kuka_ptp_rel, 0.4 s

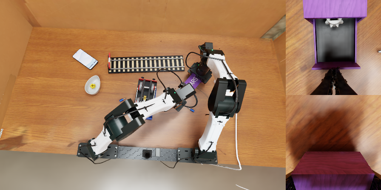R joints -2 129 101 -60 2 36, 436 -276 29, 1 -4 -100, -62 -78 3, 70. L joints -56 125 90 -36 -4 -16, 282 -147 41, 25 -24 -94, -64 -77 2, 0. Camera 28 31 901, 31 1 -95, 5 -100 1

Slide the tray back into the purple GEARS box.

R: PTP_REL {A1 0.02, A2 0.15, A3 0.28, A4 -0.33, A5 0.10, A6 2.36}
R: GRIP(59.3)
L: PTP_REL {A1 1.95, A2 5.78, A3 9.99, A4 -4.23, A5 1.25, A6 3.85}
